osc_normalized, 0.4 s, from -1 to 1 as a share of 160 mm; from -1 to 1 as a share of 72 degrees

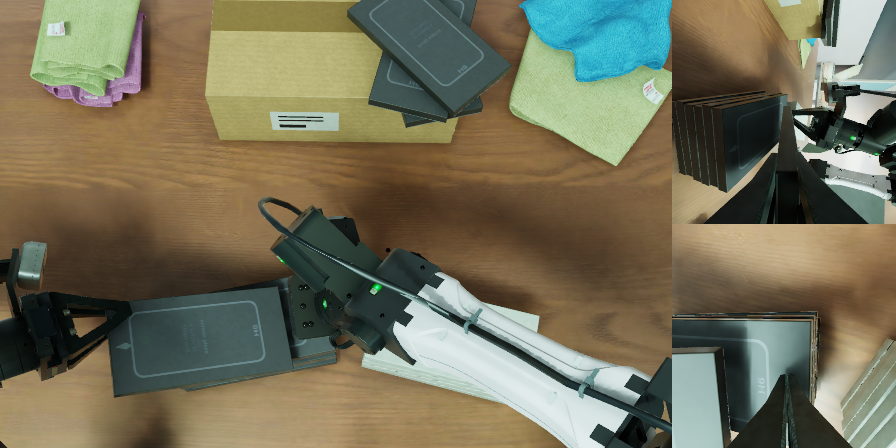R 230 36 100, 21 31 -93, 19 -94 -27, 0. L 203 245 164, 41 -84 -35, 9 -34 94, 12. Camera 32 11 904, 35 0 -94, 0 -100 0

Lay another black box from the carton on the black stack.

[-0.005, -0.002, 0.001, 0.000, 0.000, 0.000, 1.00, 0.000, 0.000, 0.001, -0.002, 0.003, 0.000, 1.00]
